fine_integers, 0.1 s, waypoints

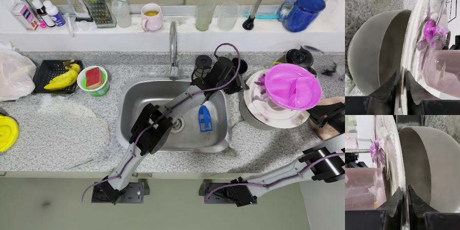R 322 -535 320, 88 38 -28, -15 -33 -93, 4. L 412 -303 325, 37 -85 -38, -17 -46 87, 7. Camera 3 -2 978, 40 1 -92, 1 -100 -1
32166,-53539,31968,-17674,8732,-9501,448,41221,-30254,32514,19924,577,4956,719

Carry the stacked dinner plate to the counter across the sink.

32795,-51230,32170,-17239,8551,-8804,0,38599,-31683,31705,20036,653,4821,0
